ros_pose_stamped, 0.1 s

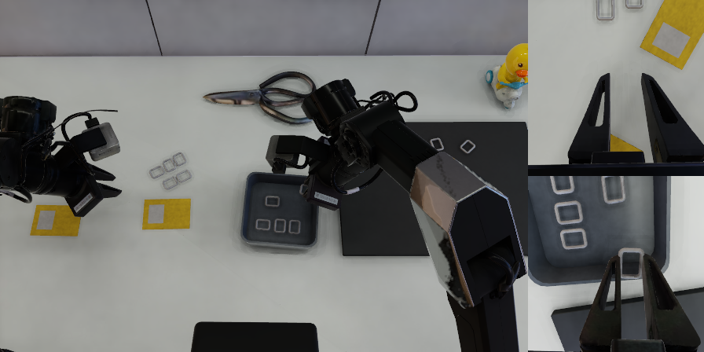R 341 -74 54, 6 34 -94, 98 -18 0, 18. L 335 247 67, 27 -46 -85, -86 -51 0, 26. Camera -14 -11 855, 42 1 -91, 2 -100 0
right_pose: {position: {x: 0.3414, y: -0.0738, z: 0.0541}, orientation: {x: -0.756, y: -0.631, z: -0.133, w: 0.111}}
right_gripper: {position: 0.0181}
left_pose: {position: {x: 0.3352, y: 0.2475, z: 0.0668}, orientation: {x: 0.835, y: -0.476, z: 0.239, w: 0.138}}
left_gripper: {position: 0.0264}

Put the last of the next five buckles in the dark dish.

right_pose: {position: {x: 0.3361, y: -0.0463, z: 0.0255}, orientation: {x: -0.718, y: -0.675, z: -0.121, w: 0.122}}
right_gripper: {position: 0.0000}
left_pose: {position: {x: 0.3352, y: 0.2473, z: 0.0666}, orientation: {x: 0.835, y: -0.477, z: 0.239, w: 0.138}}
left_gripper: {position: 0.0259}
